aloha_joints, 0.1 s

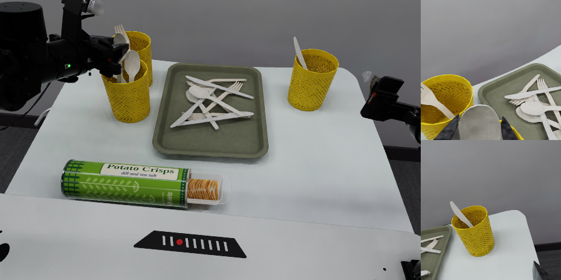R joints 3 1 -1 -7 0 12, 242 -293 202, 98 5 -18, 1 -98 -22, 88. L joints -8 99 22 65 23 5, 382 170 165, 81 -54 -23, -55 -84 1, 30. Camera -166 -13 507, 68 0 -73, 4 -100 3
[-0.139, 1.722, 0.390, 1.135, 0.405, 0.085, 0.34, 0.049, 0.015, -0.012, -0.116, -0.008, 0.216, 1.00]

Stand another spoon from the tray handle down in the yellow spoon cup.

[-0.139, 1.819, 0.377, 1.262, 0.413, 0.091, 0.00, 0.049, 0.015, -0.012, -0.116, -0.008, 0.216, 1.00]
